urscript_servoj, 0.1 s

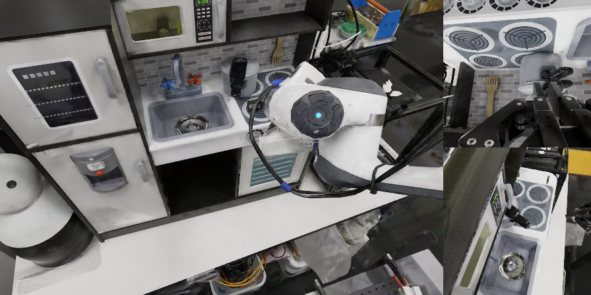R joints 17 -17 7 -135 -61 148 79, 565 190 669, 77 -19 -60, 20 98 -5, 12. Camera 66 474 1151, 61 -19 -77, -30 -95 0
servoj([0.3014, -0.2897, 0.1237, -2.3527, -1.0723, 2.5806, 1.3849])
rq_move(220)

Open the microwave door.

servoj([0.3388, -0.2426, 0.1176, -2.1736, -1.0122, 2.5746, 1.2341])
rq_move(138)
